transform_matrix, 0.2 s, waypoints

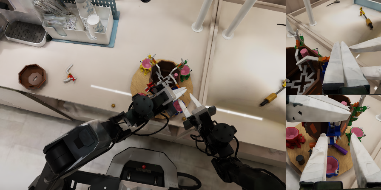R 387 -88 194, 78 56 -28, 61 -78 14, 31. L 406 -68 223, 66 -73 -18, -75 -66 -7, 3. Camera 164 24 935, 27 5 -96, 17 -99 0
right matrix: 0.140 0.609 0.781 0.387 0.284 -0.780 0.557 -0.088 0.948 0.144 -0.282 0.194; gripper: 0.031
left matrix: 0.069 -0.746 0.662 0.406 -0.177 -0.662 -0.728 -0.068 0.982 -0.067 -0.177 0.223; gripper: 0.003

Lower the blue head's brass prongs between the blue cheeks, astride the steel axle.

right matrix: 0.148 0.610 0.778 0.397 0.286 -0.780 0.557 -0.085 0.947 0.140 -0.290 0.190; gripper: 0.029
left gripper: 0.000
